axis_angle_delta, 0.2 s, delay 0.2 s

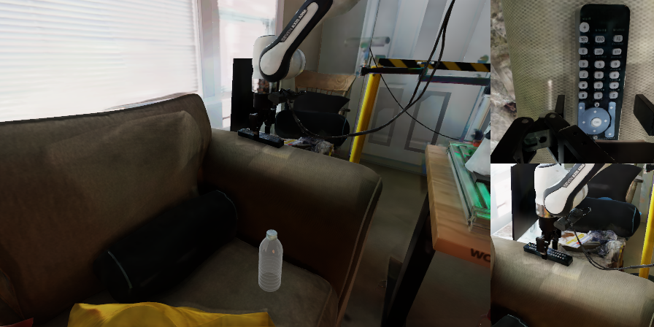R 673 15 175, 0 -1 -100, 8 100 -1, 71. Camera 236 793 469, 50 -76 -42, -83 -56 1

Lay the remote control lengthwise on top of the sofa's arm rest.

position: -1.1 0.1 7.0; rotation: -0.15 0.94 0.31 0.1; gripper: 7.1
